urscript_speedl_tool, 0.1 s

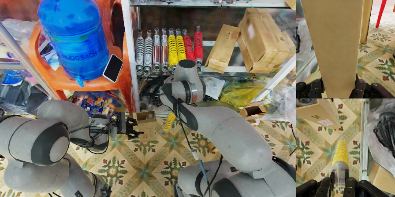R 151 827 484, -1 100 -2, 5 2 100, 23. L -48 970 424, 90 41 13, 14 1 -99, 53. Camera 1143, -1 83 56, 100 1 0

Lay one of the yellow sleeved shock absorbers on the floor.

speedl(in_tool([-0.073, -0.001, 0.025, 0.00, 0.00, 0.00]), a=5) # right
rq_move(255) # right
speedl(in_tool([0.000, 0.000, 0.000, 0.00, 0.00, 0.00]), a=5) # left
rq_move(220) # left
